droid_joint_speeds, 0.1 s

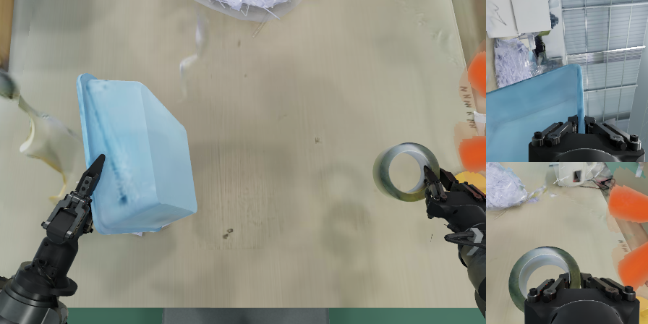R joints 43 -6 -100 134 99 -15 43, 449 -328 177, 73 0 -68, 0 -100 0, 19. L joints 65 -2 15 -127 -150 -27 42, 432 208 312, 90 -41 13, -17 -6 98, 11. Camera 296 3 853, 24 0 -97, 0 -100 -1

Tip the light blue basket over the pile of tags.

[0.00, 0.00, 0.00, 0.00, 0.00, 0.00, 0.00, 1.00, 0.00, 0.00, 0.00, -0.01, 0.01, -0.01, -0.01, 1.00]
